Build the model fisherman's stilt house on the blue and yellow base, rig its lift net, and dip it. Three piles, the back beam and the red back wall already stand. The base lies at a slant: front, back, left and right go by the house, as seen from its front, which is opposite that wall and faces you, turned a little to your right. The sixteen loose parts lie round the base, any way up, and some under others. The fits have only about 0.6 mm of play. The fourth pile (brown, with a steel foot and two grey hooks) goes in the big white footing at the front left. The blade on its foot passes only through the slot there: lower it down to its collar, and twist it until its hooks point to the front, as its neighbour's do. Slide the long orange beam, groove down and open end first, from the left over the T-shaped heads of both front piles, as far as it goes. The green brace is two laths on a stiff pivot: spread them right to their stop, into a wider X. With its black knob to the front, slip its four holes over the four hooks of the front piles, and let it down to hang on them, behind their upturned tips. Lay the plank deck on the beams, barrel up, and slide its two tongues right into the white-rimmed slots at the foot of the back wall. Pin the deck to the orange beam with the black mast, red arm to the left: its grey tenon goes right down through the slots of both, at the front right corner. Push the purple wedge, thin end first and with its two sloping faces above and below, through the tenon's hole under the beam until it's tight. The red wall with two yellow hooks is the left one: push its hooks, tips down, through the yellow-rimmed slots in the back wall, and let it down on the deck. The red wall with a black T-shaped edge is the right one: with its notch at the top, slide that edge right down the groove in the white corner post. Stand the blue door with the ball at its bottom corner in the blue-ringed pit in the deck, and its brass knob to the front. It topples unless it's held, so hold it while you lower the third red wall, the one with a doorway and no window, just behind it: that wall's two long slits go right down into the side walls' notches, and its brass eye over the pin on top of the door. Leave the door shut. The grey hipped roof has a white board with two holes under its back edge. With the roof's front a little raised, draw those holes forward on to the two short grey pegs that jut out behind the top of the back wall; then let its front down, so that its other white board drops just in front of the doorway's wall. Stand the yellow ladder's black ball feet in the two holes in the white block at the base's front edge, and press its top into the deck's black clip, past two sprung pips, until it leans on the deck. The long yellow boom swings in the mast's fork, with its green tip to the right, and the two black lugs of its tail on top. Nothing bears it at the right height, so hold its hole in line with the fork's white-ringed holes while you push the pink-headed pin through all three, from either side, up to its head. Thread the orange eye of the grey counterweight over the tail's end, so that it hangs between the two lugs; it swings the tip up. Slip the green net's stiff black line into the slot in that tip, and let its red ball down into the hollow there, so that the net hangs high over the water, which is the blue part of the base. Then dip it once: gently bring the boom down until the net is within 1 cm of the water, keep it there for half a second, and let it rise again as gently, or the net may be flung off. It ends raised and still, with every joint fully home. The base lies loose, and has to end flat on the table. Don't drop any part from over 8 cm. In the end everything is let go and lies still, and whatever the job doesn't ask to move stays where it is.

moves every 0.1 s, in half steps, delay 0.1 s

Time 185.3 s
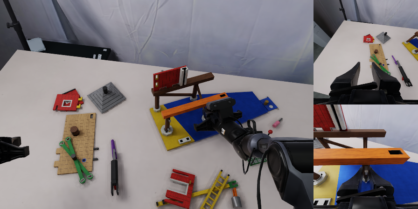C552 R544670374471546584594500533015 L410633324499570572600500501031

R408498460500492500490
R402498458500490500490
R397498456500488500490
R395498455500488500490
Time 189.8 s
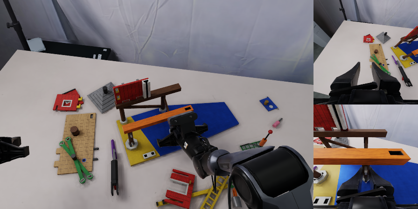C552 R514670361468547583593500536015 L410633324499570572600500501031

R501500504
R503500504
R503500504
R503500504
R502500502
R504500501
R504500501
R505500503500502500522 L500500500500500500507
R505500503502502500522 L500500500500502500507
R507500503500502500517
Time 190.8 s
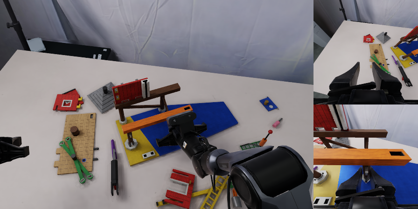C552 R512670361467546582593499538025 L410633324499570572600500501036

R525510502496506501500
R533500478496506501500 L508508499497510507500
R537486455496506501500 L510514498494518515500
R550474437494508499500 L512520498492528524500
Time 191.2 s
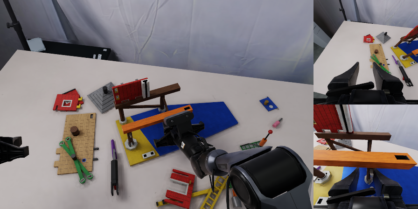C552 R511669360466545582592498539035 L410633324499570571600501499037

R558464434494510499500 L510522498491534530500
R549474453494510501500 L504516501496526525500
R560476460492514499500 L504512501498522523500
R572474458489516498500 L504510501497522521500
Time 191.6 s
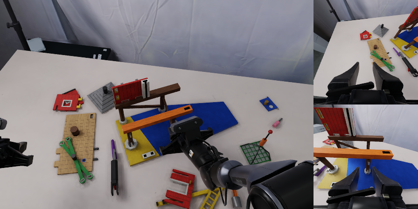C552 R515662351466545583592498539035 L412637323501573568598514484037

R581468452487518496500 L504512501496524523500
R589472451485520496500 L504512501496526525500
R593476452485524496500 L505512503498526525500
R595480452484524499500 L505510503498526525500
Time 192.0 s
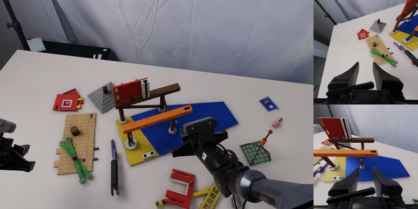C552 R525654345472547583594498533035 L413639323501575566593524472037

R595484450484526499500 L505510503498528525500
R597488449484528501500 L507512503498528525500
R595492448484528503500 L507512503498528523500
R596494445482530503500 L507510503498526523500
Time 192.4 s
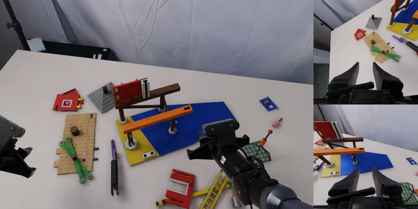C552 R537649339481551584597497524035 L414641323501577564584534458037

R596494443483530505500 L505510503498526523500
R592496442483530505500 L505510503498528525500
R591498440485530507500 L505510503498528525500
R589500439485530507500 L507510503498528525500
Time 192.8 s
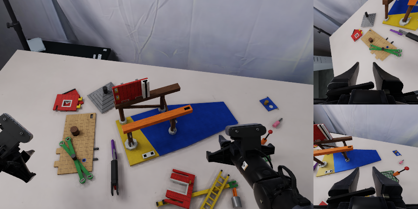C552 R550644332491555583599499511035 L415643324501578563573542446037

R587500437485532507500 L505510503500528522500
R587498435485532507500 L505510503500528522500
R586496433487530506500 L507510503500528522500
R582496432487530508500 L509508505500528522500
